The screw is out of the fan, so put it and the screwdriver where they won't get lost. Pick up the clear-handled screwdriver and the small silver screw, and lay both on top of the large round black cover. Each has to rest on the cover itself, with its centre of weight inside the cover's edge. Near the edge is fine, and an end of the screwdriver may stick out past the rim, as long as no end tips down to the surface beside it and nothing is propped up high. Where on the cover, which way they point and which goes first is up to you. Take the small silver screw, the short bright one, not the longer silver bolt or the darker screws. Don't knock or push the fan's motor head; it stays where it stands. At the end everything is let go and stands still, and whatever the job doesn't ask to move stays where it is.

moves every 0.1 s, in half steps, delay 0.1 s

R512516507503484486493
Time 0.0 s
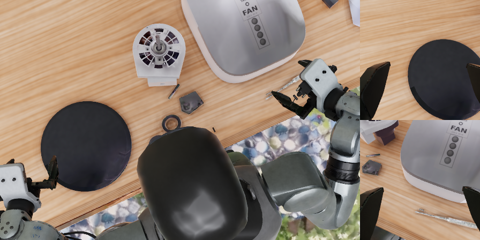C582 R556730310441562551567503574082e572713244 L426733266496560580599495509082e462721211

R525532512504468472493
R535542515507456460490
R535546515507454460493e550460527
R537546516507452460490e548456531
R533546515508452462493
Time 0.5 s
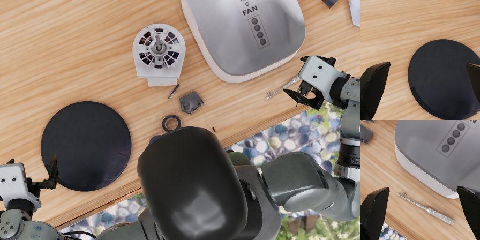C582 R562737313446574539544485588068e578709249 L426733266496560580599495509082e462721211

R533546515507454464489
R539546517509454460492
R540546517507454460490e520468548
R541546516507454460493e516468549
R541544516507454460490
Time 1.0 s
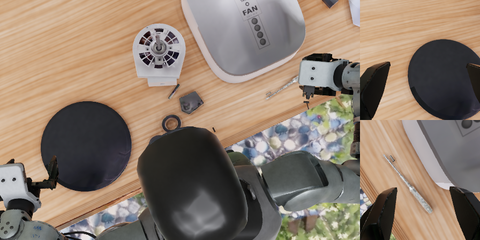C582 R570747317459587526504473596052e583703258 L426733266496560580599495509082e462721211

R537546514506456462493
R541544516507454458489
R544546514506454457492
R545544517507454458490
R546544515506454457493
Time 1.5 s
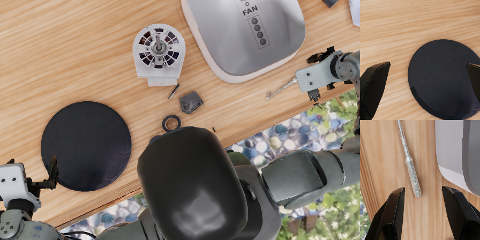C582 R577756321479595521463472589036e583699269 L426733266496560580599495509082e462721211

R536528507502470471500
R523510502499486485500
R511500500
R506494507
R503492508
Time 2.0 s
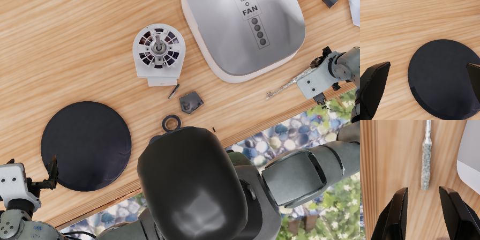C582 R581762322490598518444479580031e582699274 L426733266496560580599495509082e462721211

R503492508
R502494507
R502494505
R500496504
R499496504
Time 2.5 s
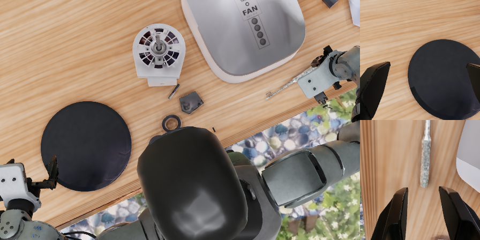C582 R582761322491598519444479580031e582698274 L426733266496560580599495509082e462721211

R499498502
hold
hold
hold
R493522506491500495500
R487542512483500489500
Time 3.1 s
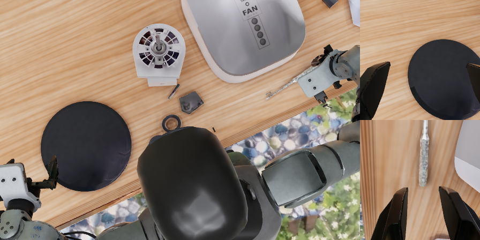C582 R581761323490598519444478580031e581698275 L426733266496560580599495509082e462721211

R495560502480500486500
R508562486483500487500
R512550481488498491500
R509538482491498495500
R512524481493498495469
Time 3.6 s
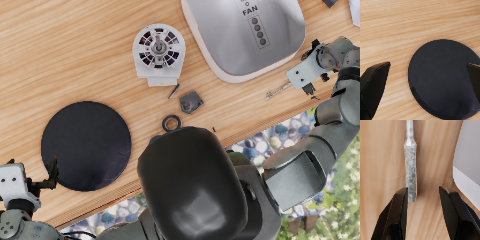C582 R579769327494599514444485582031e573700286 L426733266496560580599495509082e462721211

R510516480493498495469
R503512486494496498482
R501510487494496498500
R499512485494496498500
R501510485494496498500
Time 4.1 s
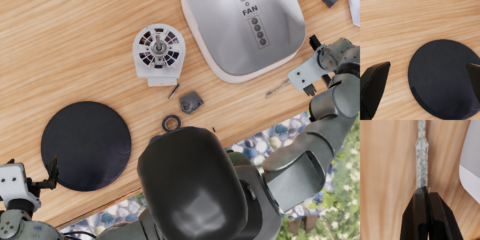C582 R580770327495599514445486582000e570699289 L426733266496560580599495509082e462721211

R499510487494498498500
R498508489
R500508489
R500508489
R501510487
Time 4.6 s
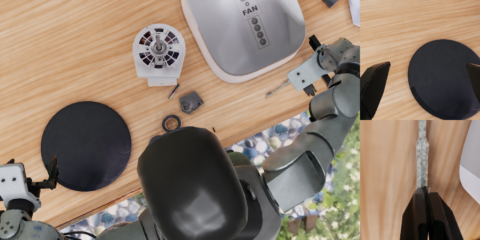C582 R580770327495599513444486582000e570699289 L426733266496560580599495509082e462721211

R497508490
R497506492e503506493
R497506492
R497508490
R500508489
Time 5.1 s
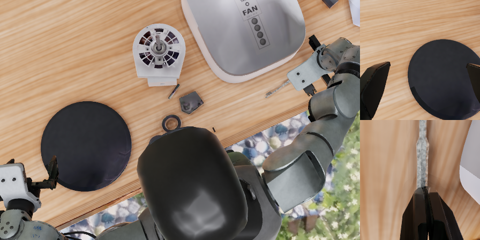C582 R580770327495599513444486582000e570699289 L426733266496560580599495509082e462721211

R500508489
R498508489
R497508490e505506493
R497508492
R500508489
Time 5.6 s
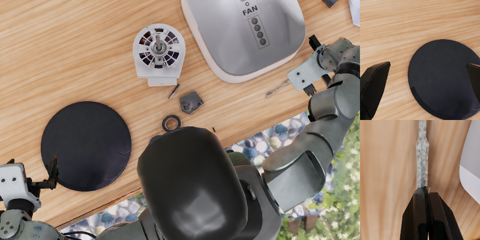C582 R580770327495599513444486582000e570699289 L426733266496560580599495509082e462721211

R501508487
R498508489
R497508490
R500508489
R501508487
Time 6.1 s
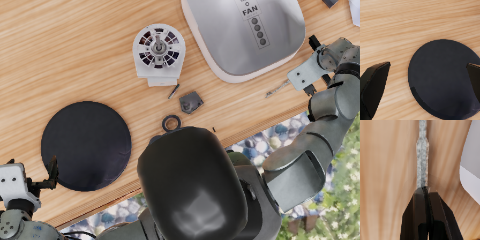C582 R580770327495599513444486581000e570699288 L426733266496560580599495509082e462721211

R501508487
R497500490496496499514
R496490488496494499514
R492492488496496499527e524516464
R481490499501498503519
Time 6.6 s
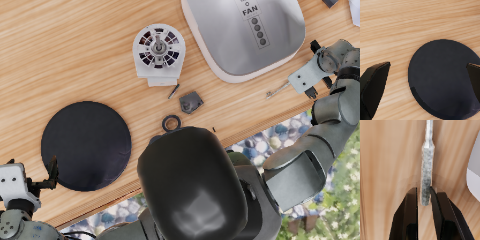C582 R581771323498600509441491581020e572701286 L426733266496560580599495509082e462721211

R476498512505500504510
R484502515507500505500
R495506513
R501510509
R502512505
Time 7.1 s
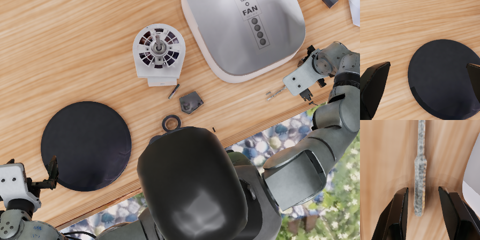C582 R577772324495599511441488580030e572702284 L426733266496560580599495509082e462721211

R502514505
R503510503
R500508500
R502508494
R501508496
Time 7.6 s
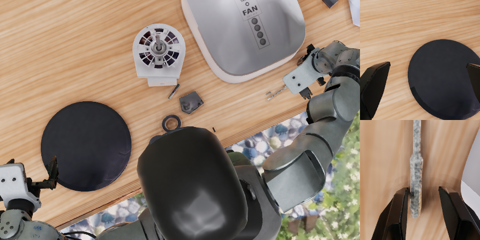C582 R577773325494599512441487580030e570701288 L426733266496560580599495509082e462721211

R501508496
R501508496
R498506499
R498506499
R498506499
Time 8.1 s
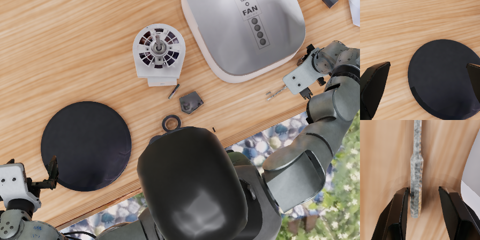C582 R577773325494599512441487579030e570701288 L426733266496560580599495509082e462721211

R501508496
R502508494
R502508494
R499508497
R502508494
R502508494
